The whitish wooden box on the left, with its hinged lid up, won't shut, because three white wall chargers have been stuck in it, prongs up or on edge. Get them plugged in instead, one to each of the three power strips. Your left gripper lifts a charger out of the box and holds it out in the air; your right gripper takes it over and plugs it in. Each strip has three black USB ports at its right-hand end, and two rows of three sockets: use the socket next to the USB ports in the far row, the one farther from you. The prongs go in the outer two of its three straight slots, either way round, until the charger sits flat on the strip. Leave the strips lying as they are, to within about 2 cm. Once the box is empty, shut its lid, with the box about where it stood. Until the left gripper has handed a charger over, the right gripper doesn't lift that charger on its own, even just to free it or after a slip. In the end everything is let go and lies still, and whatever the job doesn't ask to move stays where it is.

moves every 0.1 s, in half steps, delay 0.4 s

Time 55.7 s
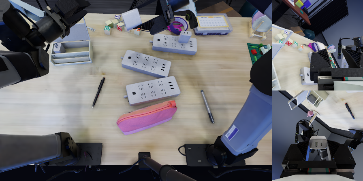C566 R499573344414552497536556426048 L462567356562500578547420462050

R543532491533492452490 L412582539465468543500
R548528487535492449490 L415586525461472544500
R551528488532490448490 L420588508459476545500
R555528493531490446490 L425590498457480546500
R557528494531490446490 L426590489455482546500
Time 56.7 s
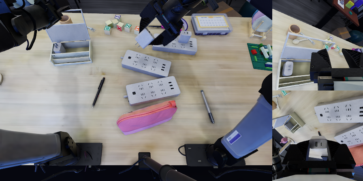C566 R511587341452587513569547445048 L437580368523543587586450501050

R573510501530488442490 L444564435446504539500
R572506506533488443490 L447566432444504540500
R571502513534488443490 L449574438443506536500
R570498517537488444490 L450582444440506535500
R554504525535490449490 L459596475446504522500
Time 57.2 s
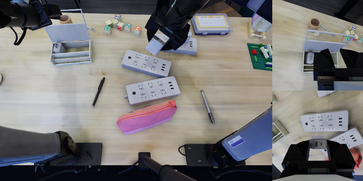C566 R521591338477595522584530456048 L427585363506565576596476512038

R541510530533492456490 L468606499453502511500
R528512535529494462490 L478608516460500502500
R523506534525496470490 L487588516468500499500
R507506538521498477490 L493556505478498499500
R497512539517498483490 L501530496487500500500
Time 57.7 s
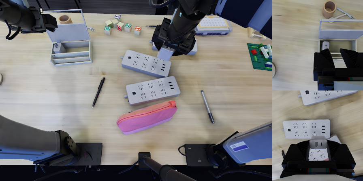C566 R530595335503594533593510465048 L419593357494582557599500511038

R490522536514498486490 L504522492489500500500
R491532533510500486490 L504520492489500500500
R494538530506500487490 L504522492491500499500
R497534527506502487490 L504522494491500499500
R498528524506502487490 L504522494491500499500
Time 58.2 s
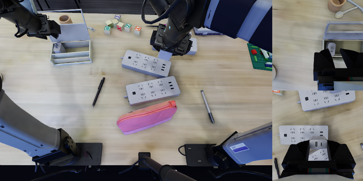C566 R531597338510590542595504469048 L416604360493588547599502512038

R498526524506502487490 L504520494491500499500
R497528522506502487490 L501514496
R498528524507504489490 L499504498
R502522523507504489490
R505518519507504489490
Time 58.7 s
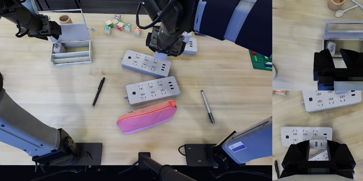C566 R528601340511590543595503470048 L416605360493589544599502511038

R509516518506504487490
R510514516504504488490
R510514516504504488490
R510514516504504488490
R507510514505504490490
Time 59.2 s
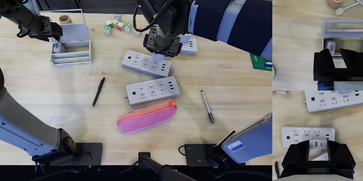C566 R526603341510590543596503471048 L417606359493590543599502511038

R504500511506502493490
R503494509506502498490
R502494506
R501496502
hold
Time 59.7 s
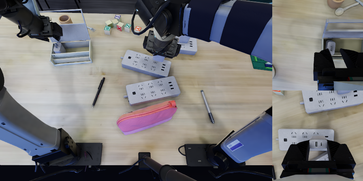C566 R527606342515589543595499470048 L417606359493590543599502511038

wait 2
R496506499
R494512500497500499490
R492516501
R489522500495498498490
R488522502495498498490
R486520503
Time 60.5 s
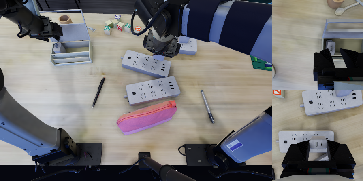C566 R527605343516588545595499469048 L417606359493590543599502511038

R485516505497500499490
R487508505
R489502506
R494496507
R494496507
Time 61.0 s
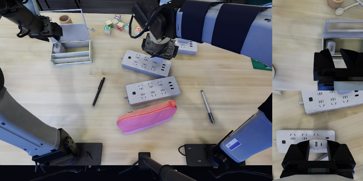C566 R526609343518589542595496469048 L417606359493590543599502511038

R494496507
R495498504
R497500503
hold
hold
hold
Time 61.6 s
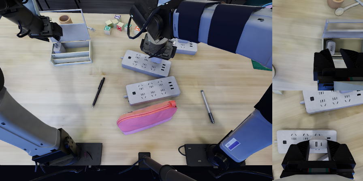C566 R525610343518589542595496469048 L417606359493590543599502511038

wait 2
R501500497
R503500497497498499490
R503504497
R503506497
R503510497497498497490
R504514494494498496490
R504518494494498496490
R504518494494498496490
R505512496
R503508497
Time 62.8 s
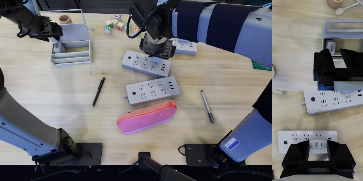C566 R525610344518589542595496469048 L417606359493590543599502511038

R503504497
R503504497
R503504497
R503504497
R503504497
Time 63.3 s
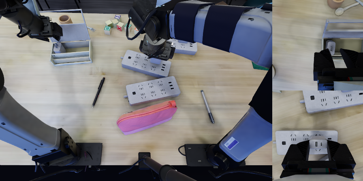C566 R525612344519589541595494469048 L417606359493590543599502511038

R503502497
R503502497
R503502497
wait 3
R503514497499502503490 L499522498496506499500
R503526497500502506490 L499538496492510501500
R502528495500502506490 L501540496490510502500
R502526493500502506490 L501540496490508502500
R501514496500502506490 L501534496492506501500
R501514496 L501532496494506500500
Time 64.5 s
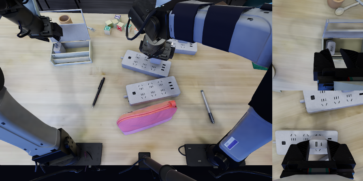C566 R525613344519589541595494470048 L417607359494591542599502511038

R501514496 L501528497494504500500
R501512496 L503526497494504500500
R501512496 L503524497496504499500
R501510496 L501522496496504499500
R501510496 L501522496496504499500
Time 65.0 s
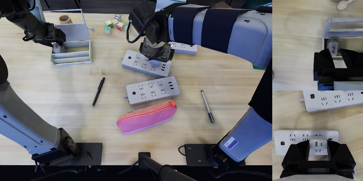C566 R525615343518589541595494470048 L417614359495593536600502508038

R501508496 L501520497496504499500
R501508496 L503516497
R501508496 L502510499
R501508496 L502504499
R501508496 L500504500
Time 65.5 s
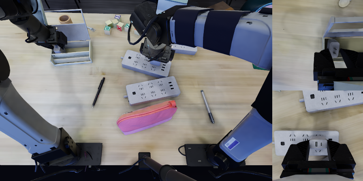C566 R525615343517589542595496469048 L417618358496594533600501508038

R501508496 L500504500
R501508496
R501508496 L502504499
R501508496
R501508496
R501508496
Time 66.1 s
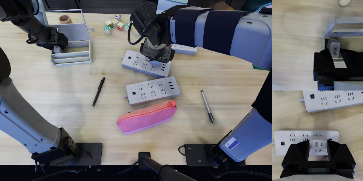C566 R525615343517589542595496469048 L417619358496595532600501507038

R501508496 L501504497
R501508496 L501504497
R498508494 L503504497
R500508494496502501521 L503504497499500498474
R501508496496502501521 L503504497499500498474
R501506496498502501516 L502504495499500498485
L503504497499500498485
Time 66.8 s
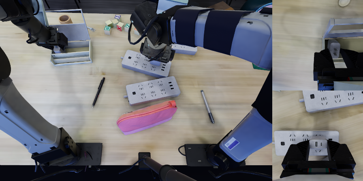C566 R525615343517589542595497469048 L417619358496594533600502506038

R501498504 L503504497499500498485
R501496504 L503504497
R501498504 L503504497
R501498504 L503504497
R499468498 L503490497502500499490
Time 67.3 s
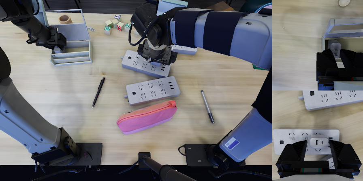C566 R525616342516590540595497469067 L417619358496594533600502506028

R495438493 L503474497504500501490
R493408488500500500500 L503462497509500501490
R493416488 L503462497509500501490
R493422481493502511500 L505430496517500505490
R489428474485504523500 L503398497522500507490
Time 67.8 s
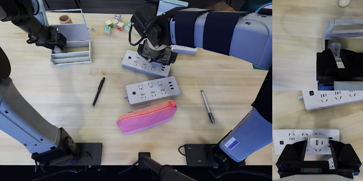C566 R525616342516590540595497468067 L417619358496594533600502506028

R478428476481506535500 L506370500530500506490
R476432481480506539500 L508350505536502504490
R484450478479506535500 L513366502532502501490
R478454474476506539500 L533392492528504483490
R469454473475506543500 L553414483523508470490
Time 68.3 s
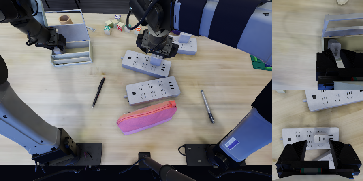C566 R522606343512592537594502466067 L417615357495593536600503506028

R466452476473506548500 L568420475521510458490
R463454475471506549500 L577414476523510451490
R461458476467506550500 L582408479526510450490
R456460473467504550500 L586406479528510447490
R454458474466504553500 L588410478528510447490
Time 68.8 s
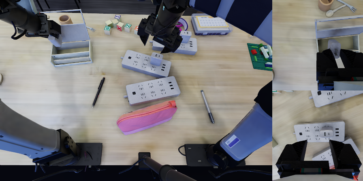C566 R519598343492596528589519459067 L422599357503586550600496502028

R454454472467504555500 L587410483528512447490
R452446475467504555500 L584412486529512447490
R452440475467504557500 L582408491534512447490
R451436477469502556521 L580406492536512446490
R451432475469502556520 L580402492536512448490
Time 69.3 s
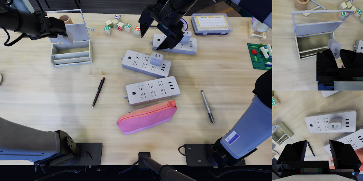C566 R515592343468593516578536449067 L436592351530577556594466495028

R449428478468502558511 L581398494538512448490
R450426480468502558500 L581398494538514448490
R452424479468504558500 L583396493538514448490
R453422481469504560500 L587392494541516449490
R453418483471504560500 L586390492541518449490
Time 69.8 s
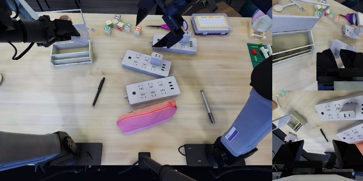C566 R510584343443582505562548438087 L450588347555558561578439488028

R453418487471502562500 L582384491543516448490
R455424489475502560500 L574382492542516453490
R462428488478502555500 L565382491542514459490
R468428488482500549500 L553382493543512465490
R477422489494498541500 L533398497537508478490
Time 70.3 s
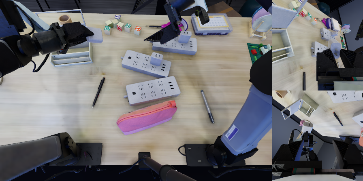C566 R504575343422562497543551426088 L465584344571531563555419478028

R484422487503496531500 L526416497529506481490
R490430484506496523500 L522426496526504484490
R495436481507494519500 L524440496522504484490
R496438478506494517500 L520448497520502484490
R496440478508494516500 L516446498520500486490
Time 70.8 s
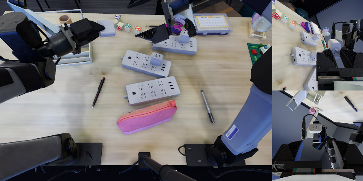C566 R498573344410544494528546416088 L475575342579505561533412465028

R497446480507494514500 L515444499520500486490
R498462484506496511500 L513444502520498486490
R499486492500498506500 L508450504519496489490
L502454506516494492490
R499510504 L496456508515492495490
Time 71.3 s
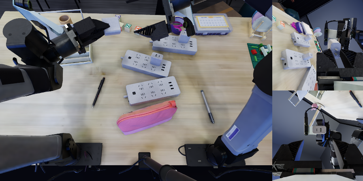C566 R498567343408538494526549417088 L480572340582496557523412459028

R499508504 L495460510513492495490
R499508504 L495462510511492496490
R499508504 L495464510511494496490
R499508504 L495468508509494497490
R499508503 L496472506510496498490
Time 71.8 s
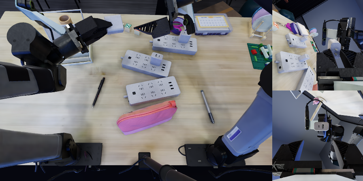C566 R497563341406534493525552418088 L482570339583491555519412456028

R499508503 L498476505508498499490
R499508503 L499480503506500500490
R499508503 L501484502
R499508503 L501488502
R499508503 L502494499
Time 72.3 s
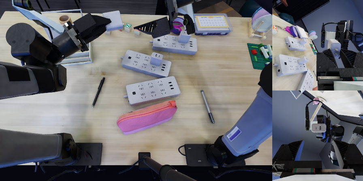C566 R497563341406534493525552418088 L481568340581488557519413455028

R499508503
R501508502
R501508502
R499508503
R479510506501496497500
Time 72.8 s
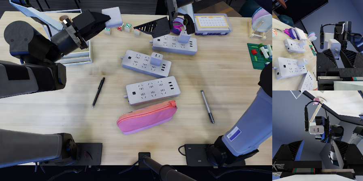C566 R497563342406534493525552418088 L481566341581486557519414453028

R461512510503494497500
R461506510506494498500
R456496501508496499500
R458488496509498501500
R461490497509498501500
R466494495506500500500
R471496496
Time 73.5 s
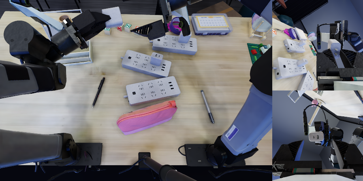C566 R494568343407536491527549417088 L481566341581486557519414453028

R475498496
R477496496
R476494494507500502500
R476494494507498502500
R480490492507498502500
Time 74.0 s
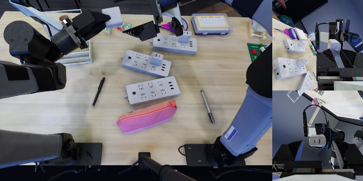C566 R489569343407536491527550418088 L481566341581486557519414452028

R485482495507498502500
R490484495506500500500
R492486495
R492486495
R491484493506498500500
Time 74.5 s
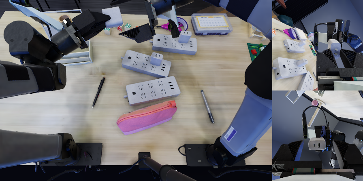C566 R486571343407536491527550418088 L481566341581486557519414452028

R493484492505498502500
R496484495
R499484498
R501486497
R501486497
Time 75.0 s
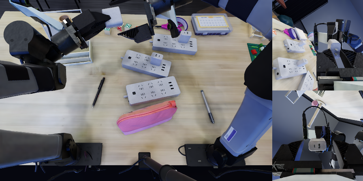C566 R485571343407536491527550418088 L481566341581486557519414452028

R501488497
R501488497
R501488497
R501492497
R501496497
hold
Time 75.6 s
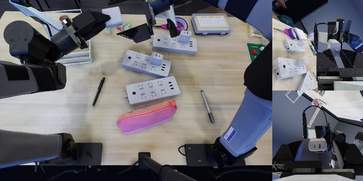C566 R484570343407536491527551419088 L481566341581486557519414452028

hold
hold
R500502500500500500460
R500502500499500498460
R500502500499500498461
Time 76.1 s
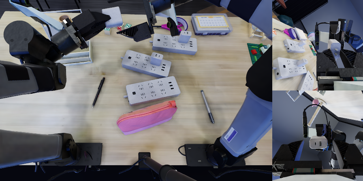C566 R485569343407535492527553419088 L481566341581486557519414452028

R500502500499500498481
R500502500499500498483
R500502500499500498483
R500502500499500498483
hold
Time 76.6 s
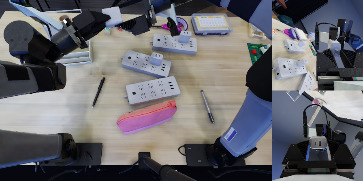C566 R485569343407535492527553419048 L481566341581486557519414453028

hold
hold
hold
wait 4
L498502501500498500524
L498502501500498500524
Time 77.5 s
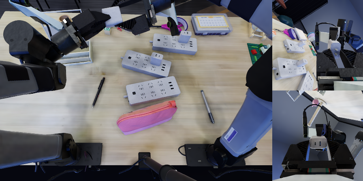C566 R485568343407536492527553419048 L481565341581486557519414453028

L498502501500500500518
hold
hold
hold
hold
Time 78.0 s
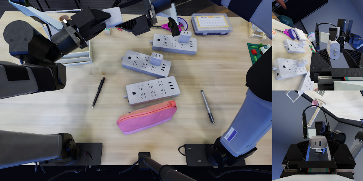C566 R485569342407537492528551419048 L481565341581486557519414452050

hold
L471506491493498498500
L444510482488496496500
L432512476485494493500
R526502507504498501490 L446506498479492490500
R556506514508496497490 L468498524474492488500
R578508516507496495490 L477492547472490487500
R580520503510494486490 L470488569467484485500
R567532480511492479490 L462492582464478483500
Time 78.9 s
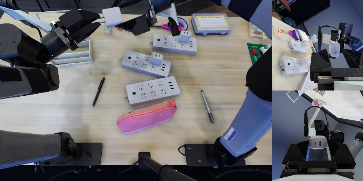C566 R485569343407537492528552419048 L472566341578487562520412457050

R544534463510490475490 L462500578464476483500
R540538458515490471490 L458508583460474483500
R542532457520490467490 L454516589455472480500
R540522458519490470490 L459520581457476482500
R545518449524490468490 L457532580453472483500
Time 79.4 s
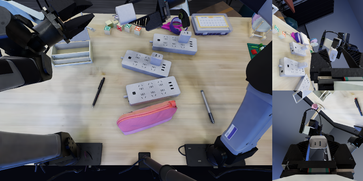C566 R495569345409541494533561428048 L468563349573491567518407469050

R548516440529488464490 L454542579447470483500
R553518434534486460490 L450544580443466485500
R556522437537484457490 L449548576442464487500
R559528440537484457490 L449556570440464488500
R564534442537486455490 L449564565438464488500
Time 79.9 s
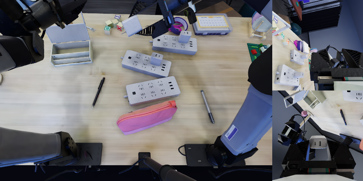C566 R500575342417555495547565440048 L461560363563499578514402488050

R567534446536486453490 L450568555436464489500
R568530452539486454490 L451570541437464491500
R570528459540484453490 L454572521437466495500
R574530462542482453490 L455576506437466497500
R576528468542482453490 L456578495436466500500
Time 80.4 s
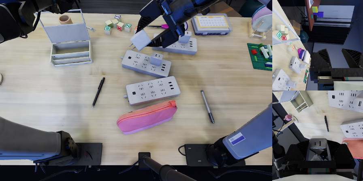C566 R507579332431572501566564461048 L452562377546518587508402516050

R576528470542482453490 L457580488436468500500
R579526471542482453490 L458578479437468502489
R580524473542482453490 L459576470436468504489
R581524477542482451490 L461572452434470507494
R582524479542482451490 L463566439435472509500
